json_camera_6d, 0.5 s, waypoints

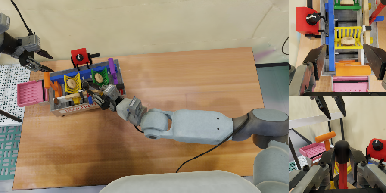R -218 -39 823, -85 -45 25, 52 -76 38, 22. L -345 -119 810, 47 24 85, 22 90 -38, 55. Camera 965, 0 -38 -92
{"right": {"position": [-0.218, -0.039, 0.823], "rotation": [-0.019, -0.459, -0.888, 0.519, -0.764, 0.383], "gripper": 0.022}, "left": {"position": [-0.345, -0.119, 0.810], "rotation": [0.854, -0.364, -0.371, 0.220, 0.900, -0.377], "gripper": 0.055}}

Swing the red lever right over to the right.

{"right": {"position": [-0.201, -0.041, 0.830], "rotation": [0.085, -0.480, -0.873, 0.510, -0.732, 0.452], "gripper": 0.015}, "left": {"position": [-0.345, -0.119, 0.810], "rotation": [0.854, -0.364, -0.370, 0.220, 0.900, -0.376], "gripper": 0.056}}
